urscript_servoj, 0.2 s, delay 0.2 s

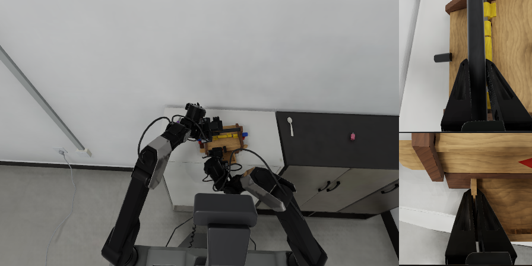R joints 50 131 -64 -33 -37 22, 396 -1 20, 86 14 -49, 15 -99 -1, 5. L joints -29 134 -115 20 -24 53, 475 -10 117, 38 -69 -61, -90 -14 -41, 17. Camera -84 50 927, 56 2 -83, 3 -100 0
servoj([0.8802, 2.2924, -1.1112, -0.5811, -0.6465, 0.3819]) # right
rq_move(243) # right
servoj([-0.5128, 2.3462, -2.0068, 0.3517, -0.4181, 0.9247]) # left
rq_move(215) # left

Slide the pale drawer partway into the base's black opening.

servoj([0.8770, 2.2971, -1.1216, -0.5663, -0.6401, 0.3748]) # right
rq_move(249) # right
servoj([-0.5132, 2.3580, -2.0166, 0.3772, -0.4163, 0.9240]) # left
rq_move(255) # left
